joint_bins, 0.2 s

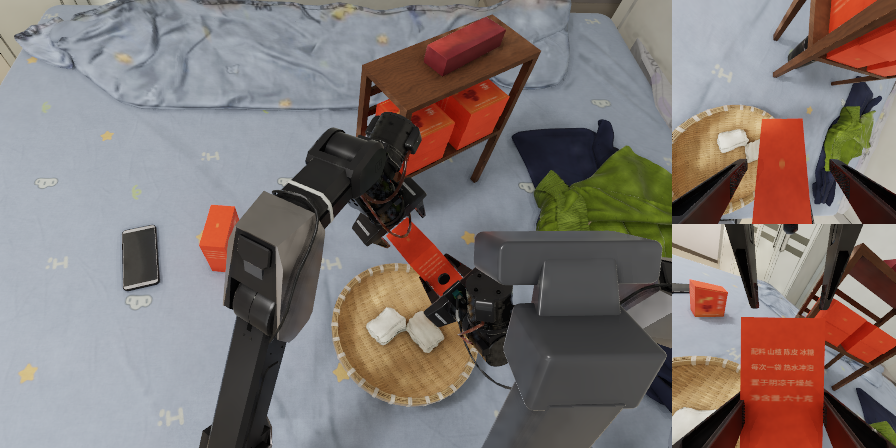R joints 64 108 -45 -48 -49 -26, 318 -9 214, 84 23 -48, 47 -74 47, 49. L joints -37 115 -127 65 -7 -63, 374 52 265, 13 -45 -88, 47 -76 46, 71. Camera 0 194 876, 53 -4 -85, -4 -100 2

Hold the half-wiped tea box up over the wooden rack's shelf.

111 119 151 102 152 105 13 128 125 128 135 129 142 178
